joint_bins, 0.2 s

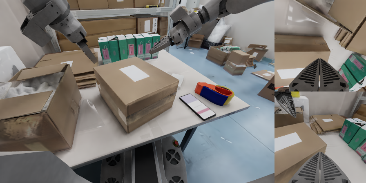R joints 39 -43 -136 -74 83 2 62, 354 -53 957, 11 80 -60, 99 -6 10, 0. L joints -92 50 155 -121 71 -57 15, 208 204 977, 40 -21 -89, 74 64 18, 0. Base. Camera -233 27 1162, 78 0 -63, -1 -100 -2

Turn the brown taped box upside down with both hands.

128 128 128 128 128 128 128 0 117 124 139 125 120 120 129 0 128 128 128
